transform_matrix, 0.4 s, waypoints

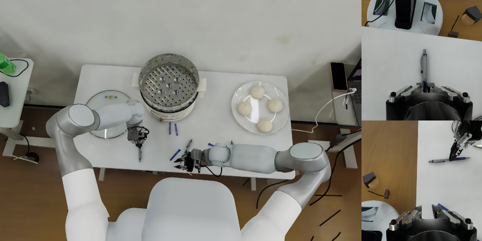R 330 18 61, -1 64 -77, 100 1 0, 22. L 415 212 13, -25 -3 -97, -13 99 0, 8. Camera 59 -9 1381, 35 1 -93, 7 -100 1
right matrix: -0.007 1.000 -0.012 0.330 0.766 0.013 0.642 0.018 0.642 -0.004 -0.766 0.061; gripper: 0.022
left matrix: -0.960 -0.125 -0.251 0.415 -0.121 0.992 -0.032 0.212 0.253 0.000 -0.968 0.013; gripper: 0.008

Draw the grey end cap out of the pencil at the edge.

right matrix: -0.007 1.000 -0.011 0.330 0.767 0.013 0.642 0.018 0.642 -0.004 -0.767 0.061; gripper: 0.023
left matrix: -0.960 -0.125 -0.251 0.414 -0.121 0.992 -0.032 0.212 0.253 0.000 -0.968 0.024; gripper: 0.000
